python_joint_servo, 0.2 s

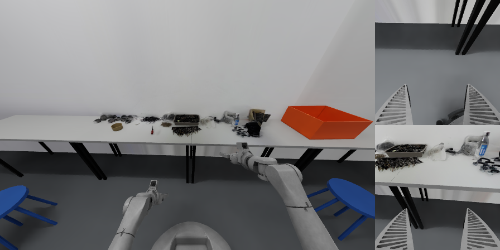R joints -61 -16 8 -126 21 -63 1, 585 -272 88, 79 9 -61, 9 -100 -3, 119. L joints 68 0 0 -101 1 54 0, 429 236 -184, 49 1 -87, 0 -100 -2, 119. Base. Camera 50 25 671, 84 0 -54, 0 -100 0
right.servo_j([-1.068, -0.280, 0.131, -2.207, 0.362, -1.099, 0.009])
right.gripper.move(0.119)
left.servo_j([1.183, 0.005, -0.001, -1.764, 0.013, 0.941, -0.002])
left.gripper.move(0.119)
base.move(0.000, 0.000, 0.000)

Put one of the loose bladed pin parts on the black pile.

right.servo_j([-1.041, -0.341, 0.159, -2.298, 0.428, -1.144, 0.011])
